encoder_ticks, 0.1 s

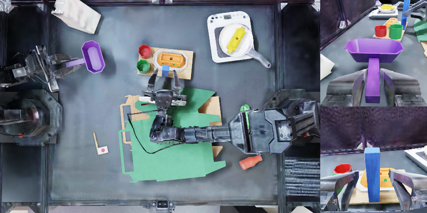R joints 7 42 -5 107 -94 -48, 151 -10 91, 98 -11 -19, -12 -99 -3, 49. L joints 101 4 77 84 -71 -6, 189 294 71, 30 -90 -32, -95 -30 -5, 17. Camera 2 4 852, 4 1 -100, 0 -100 -1
2128,2531,1991,3264,978,1501,49,3194,2099,2926,3006,1245,1980,17

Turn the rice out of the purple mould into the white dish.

2128,2531,1991,3264,978,1501,50,3205,2152,2917,3014,1241,2001,0
